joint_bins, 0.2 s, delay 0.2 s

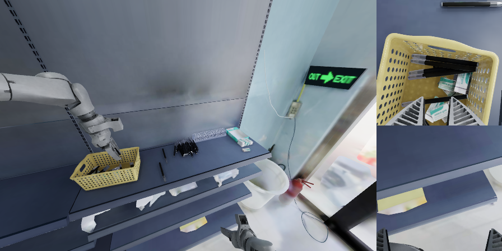R joints -86 0 -1 -113 0 -47 -1, 331 -227 -267, 49 -1 -87, 1 -100 1, 119. L joints -96 69 157 -102 -41 38 -59, 501 401 152, 10 -13 -99, -91 -42 -4, 29. Base. Camera 58 27 593, 86 0 -50, 0 -100 0

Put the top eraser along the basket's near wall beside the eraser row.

128 128 128 128 128 128 128 253 128 128 129 128 127 129 129 66 128 128 128
